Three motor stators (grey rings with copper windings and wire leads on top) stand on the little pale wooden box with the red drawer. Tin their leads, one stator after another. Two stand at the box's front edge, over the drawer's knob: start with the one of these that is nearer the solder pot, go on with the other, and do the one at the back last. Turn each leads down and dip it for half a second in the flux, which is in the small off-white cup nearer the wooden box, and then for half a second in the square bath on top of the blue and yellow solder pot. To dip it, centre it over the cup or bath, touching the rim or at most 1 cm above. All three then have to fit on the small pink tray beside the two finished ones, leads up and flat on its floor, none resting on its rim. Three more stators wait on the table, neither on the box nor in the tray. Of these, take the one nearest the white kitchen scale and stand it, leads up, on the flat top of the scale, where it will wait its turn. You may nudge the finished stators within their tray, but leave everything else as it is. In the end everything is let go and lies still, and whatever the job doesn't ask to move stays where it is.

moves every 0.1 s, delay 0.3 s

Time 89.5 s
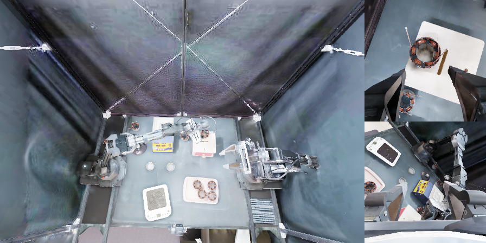C564 R547688294410543503469430564065 L533746349557580520534500406064

L507511501
L513519505
L518527506
L520527507
L516521507
L512514505
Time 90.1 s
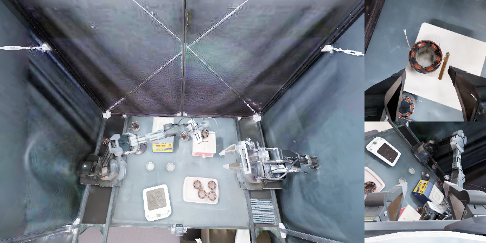C564 R547688294410543503469430564065 L536750350556580520534500406064

L508504502
L504500502
L501497501
L500497501
L500498501
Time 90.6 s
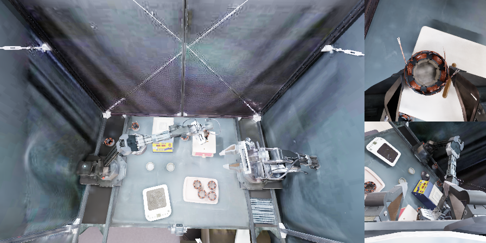C564 R547688294410543503469430564065 L542758352556580520533500406064

L500497501
L500499501500499499480
L500498501500499499480
L500499500500500500487
L499499500500499500487
L499499500500499500487
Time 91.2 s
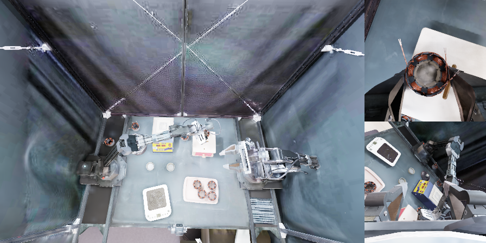C564 R547688294410543503469430564065 L542758352557580520534500406057

L500484499
L499469500
L501464499
L502458499506506498490
L502451500510512497490
L500444496514516496490
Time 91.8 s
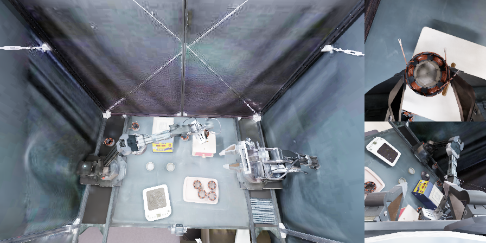C564 R547688294410543503469430564065 L541756352555581520534500406057

L498439491515518496490
L493443484516518496490
L489453477515519497490
L486463469515520497490
L484468466515520497490
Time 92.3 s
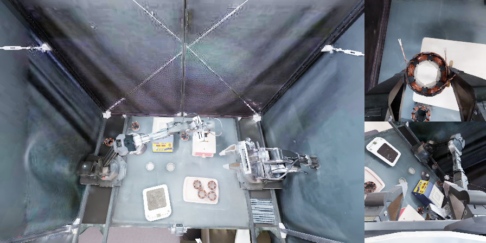C564 R547688294410543503469430564065 L540740352559578522512518402057

L483473464514519497490
L482476464514519497490
L481477465514519497490
L481479465514519497490
L481480465515519497490
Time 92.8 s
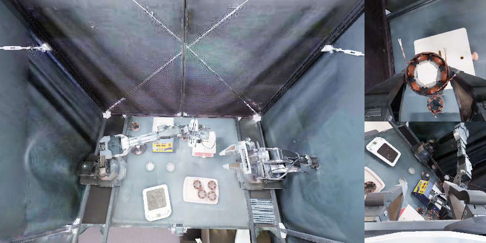C564 R547688294410543503469430564065 L533731341565573520486538408057

L481482465514519497490
R488507501 L481482466514518497490
R475513502 L481483465514518497490
R467518502 L480484465514518497490
R464521502 L481485465514518497490
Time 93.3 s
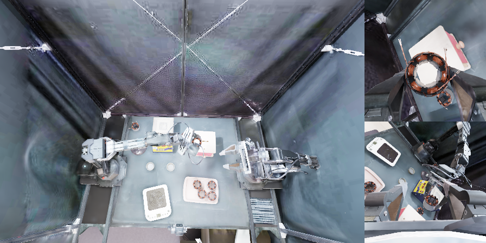C564 R547688294410543503469430564065 L525725328572568516462558428057

R465521502 L481486465514518496490
R466519502 L481487466515518496490
R469517502 L483488468515518496490
R473515501 L484489470514517497490
R477513501 L486492474514516497490
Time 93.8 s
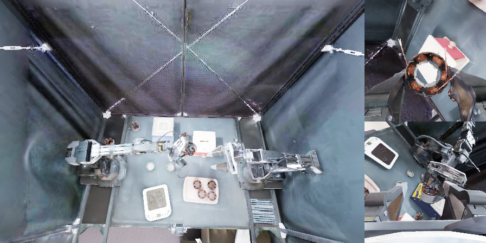C564 R533695294410543503468430564065 L516720315578562511448573456057

R480510501 L488493477515516496490
R484509500 L491493479516516495490
R486505501 L491495481516515496490
R492501500 L495498487509509498490
R494498500 L496499488509509497490
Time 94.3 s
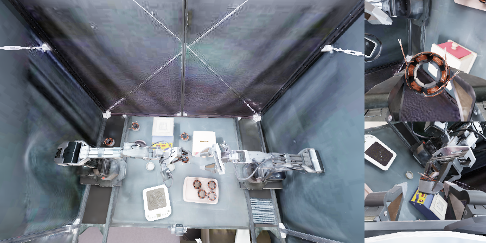C564 R520703295411545504468430564065 L509715304583555504445583496057

R494498500 L496500489512510497490
R495496500 L498499491509508497490
R495495500 L498500490510508497490
R495495500 L497500490513510497490
R496494499 L498501490510508498490
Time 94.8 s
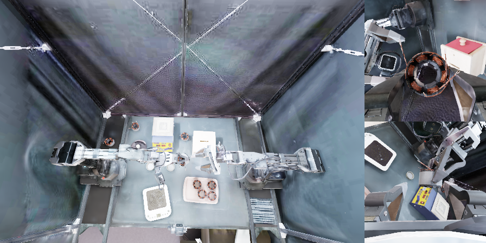C564 R516706295411545504467430564065 L506713300586551501450584520057

R496493499 L499501491511508497490
R496492500 L498501491514510496490
R496492499 L498501491517511496490
R496492499 L498500492518511496490
R498491500 L500502493511507497490
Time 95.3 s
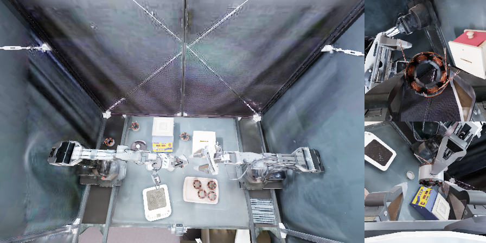C564 R514708295411546504467430564065 L505712298589546500459580545057

R499490500 L501504495504503499490
R500489500 L501504496
R501489499 L501504496
R501490499 L501504495
R501490500 L501503495
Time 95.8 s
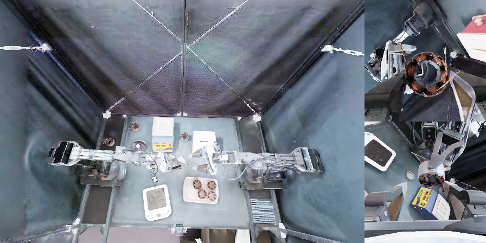C564 R513708295411546504467431564065 L505711297591542499467573560057

R501491499 L501503496
R501493499 L501503499
R501497500 L501503499
R500498500 L501503500
L501503500
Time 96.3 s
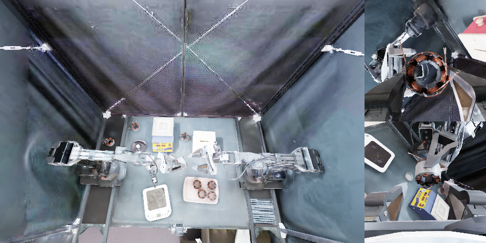C564 R513706295410544504468430564065 L504711295591542498468573560057

L501503499
L501502499
hold
hold
hold
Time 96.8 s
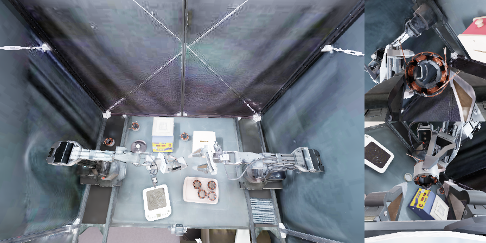C564 R513706295410544504468430564065 L505712295591542498467573560057

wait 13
R490505500
R480508501
R472512500
R469514500
R475511500
R482509500
R490504500
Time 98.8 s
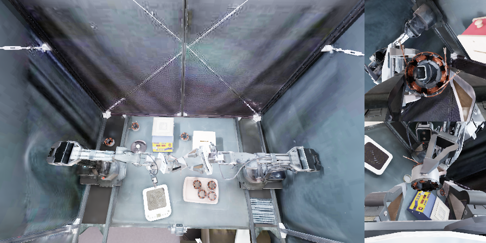C564 R505710296410544504468430564065 L505712295591542498467573560057

R495502500
R498500500
hold
hold
hold
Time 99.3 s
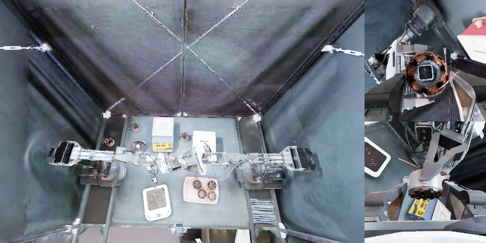C564 R501712296410544504468430564065 L505712295591542498467573560057

R499500500500500500479
R499500500500500500479
R499500500500500500488
R499500500500500500488
R499500501500500500488
R500499501 L500499501500500500514
L500499500500500500508
L500499500500500500506
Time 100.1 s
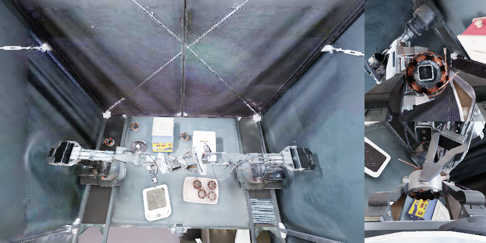C564 R500712296410544503468430564057 L505712295591542498467573560057

hold
R500497500
hold
R509502500502499500490 L486496501
R517507500504498499490 L473487501
R519509499504498499490 L471488501
R515517502509496498490 L470492502
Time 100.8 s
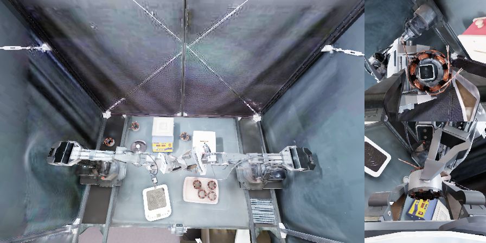C564 R500712295410544503468430563058 L504711295591542498467573560064

R510523503515493496490 L469496503
R503527504518491495490 L467495506500499500500
R498529506519491494490 L468496509
R492531508519491494490 L470498510500497500500
R490532508519491494490 L471500511500496501500
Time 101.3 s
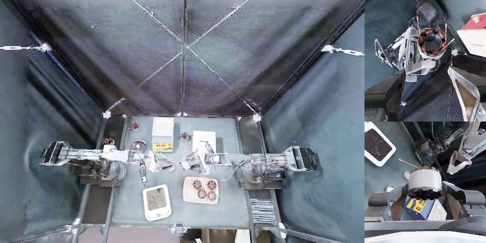C564 R505718295411546503460421546058 L491703296592540498469574560064

R488529509518491494490 L475502510500497501500
R487526509518491494490 L478504510500497502500
R485522509518490495490 L482505510500497501500
R483520509519489495490 L484507509
R483519509518490496490 L487508508500498502500
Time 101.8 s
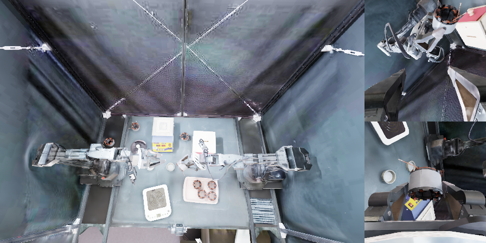C564 R500730297416554503447416513058 L479698299593537501470575559064

R483519509517490496490 L489508507500497502500
R484520508517489495490 L491509505
R484519509517488495490 L493510504500499502500
R485518509517488496490 L494511504500499501500
R486520509517488496490 L495510505
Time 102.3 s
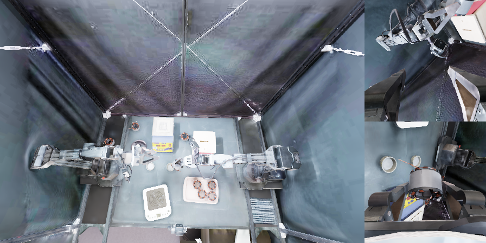C564 R493740299419559504442422478058 L473696302594535504470575559064

R487520508516488496490 L496509504
R488520507516488495490 L497510504500498502500
R489521507516488495490 L499512503
R490522507516487495490 L500512502
R492522507516487496490 L501513500
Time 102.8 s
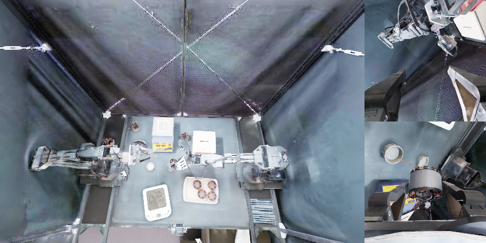C564 R487751301424565504444437446058 L470695303594533505471576559064

R493522506515487496490 L502512500
R494520506515486496490 L503513499499500503500
R495520505515486496490 L503513499
R497520505514486496490 L502509499
R499518504514486496490 L501506500
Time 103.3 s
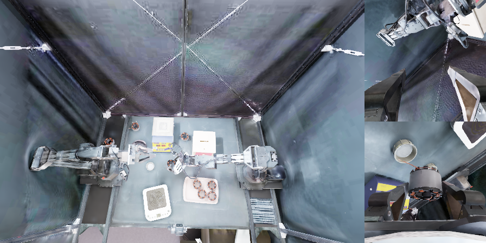C564 R484763302429570503456460419058 L469695304594533506470575559064

R499514503513486497490 L501503500
R499513504513486497490 L501502500
R499510503513485496490
R499507502512486496490
R500503502508492498490
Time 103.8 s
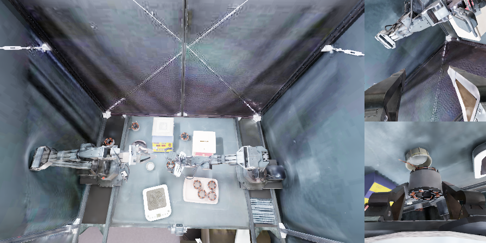C564 R483773302434575503477484404058 L470698304594535506469575558064

R501502503505496499490
R500502501504495500490
R500500501502497500490
R500500500
R499500501
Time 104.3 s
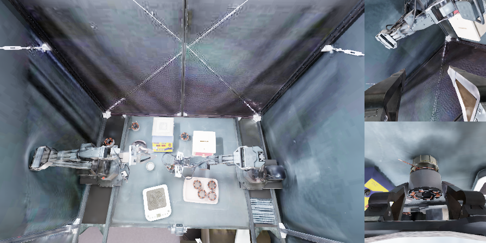C564 R483777303437578503493498400058 L470698304594535506468575558064

R500500501
R500500500
hold
R501498501
hold
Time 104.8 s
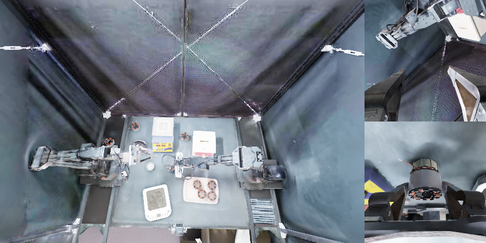C564 R483779303437577503495499400058 L470698304594535506469575558064

R502499501
hold
R501498500
hold
hold
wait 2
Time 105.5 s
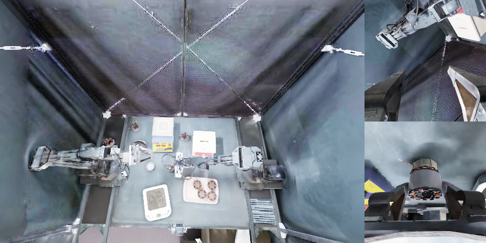C564 R483779303437577503494499400058 L470698304594535506469575558064

hold
R501498501
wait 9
R499477502
R500456504
R495439514501502501490
R490432525501505503490
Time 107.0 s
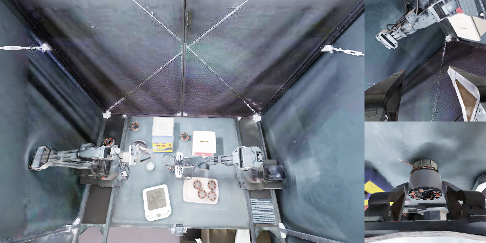C564 R483779303437578503494498400058 L470698304594535506469575558064

R487437538501507503490
R486442547501509502490
R485449553501510502490
R485452555502510502490
R485467551502509502490
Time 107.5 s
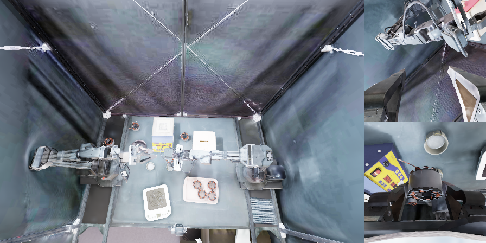C564 R482757312439579506487498401058 L470698304594535506469575558064

R486485546501508501490
R486495543501507500490
R488498529500504500490
R488497530500504501490
R487498533501505501490
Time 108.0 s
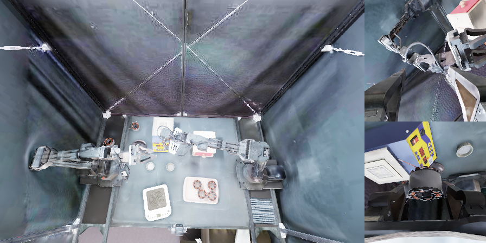C564 R477742335439578517471499404058 L470698304594535506469575558064

R487499541501506501490
R489499532501504501490
R490499533501504501490
R488499536501504500490
R486500539501505500490
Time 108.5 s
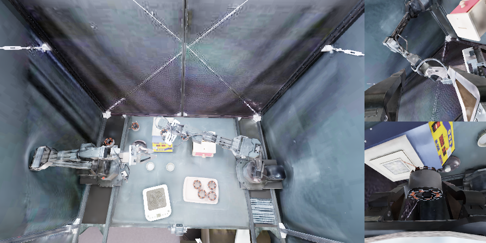C564 R474742348441578521464498407058 L470698304594535506469575558064

R490500532501504501490
R493509526501503501490
R492515519
R491517516501501501490
R492515514
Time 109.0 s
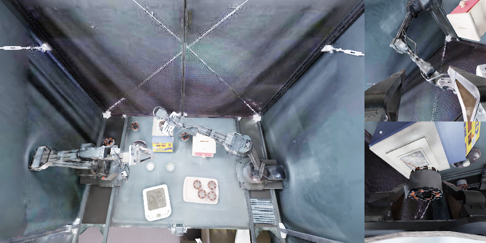C564 R471744363443578526457498410058 L470698304594535506469575558064

R492510512502501502490
R494507509
R494505505
R496507504
R497511502
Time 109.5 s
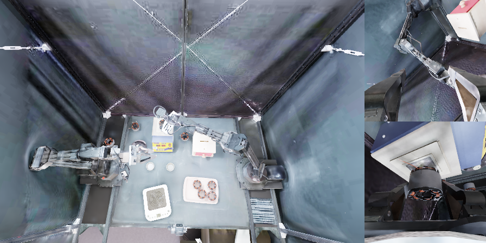C564 R470751368444578526455498411058 L470698304594535506469575558064

R498513501
R498513502
R498511501
R498508501
R498505501
